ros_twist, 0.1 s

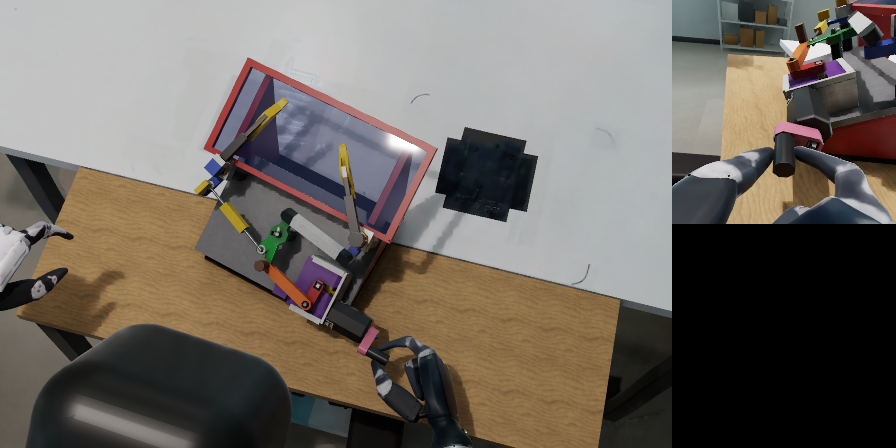R 347 -85 84, 22 94 -26, 97 -19 13, 14, tips 1 94 167, 1 132 180, -12 97 120, -32 101 120, -51 103 119. L 310 324 214, 53 -50 -69, 82 8 57, 38, tips -13 106 157, -14 164 162, 5 116 106, 20 117 104, 41 119 105. Camera -16 -147 1315, 39 13 -91, 31 -95 0

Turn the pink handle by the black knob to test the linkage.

right_twist: {linear: {x: -0.003, y: -0.004, z: -0.021}, angular: {x: 0.00, y: 0.00, z: 0.00}}
right_gripper: {position: 0.000}
right_thumb: {thumb_x: 0.000, thumb_y: 0.000, thumb_z: 0.000}
right_index: {index_x: 0.000, index_y: 0.000, index_z: 0.000}
right_middle: {middle_x: 0.000, middle_y: 0.000, middle_z: 0.000}
right_ring: {ring_x: 0.000, ring_y: 0.000, ring_z: 0.000}
right_little: {little_x: 0.000, little_y: 0.000, little_z: 0.000}
left_twist: {linear: {x: 0.000, y: 0.000, z: 0.000}, angular: {x: 0.00, y: 0.00, z: 0.00}}
left_gripper: {position: 0.040}
left_thumb: {thumb_x: 0.000, thumb_y: 0.000, thumb_z: 0.000}
left_index: {index_x: 0.000, index_y: 0.000, index_z: 0.000}
left_middle: {middle_x: 0.000, middle_y: 0.000, middle_z: 0.000}
left_ring: {ring_x: 0.000, ring_y: 0.000, ring_z: 0.000}
left_little: {little_x: 0.000, little_y: 0.000, little_z: 0.000}
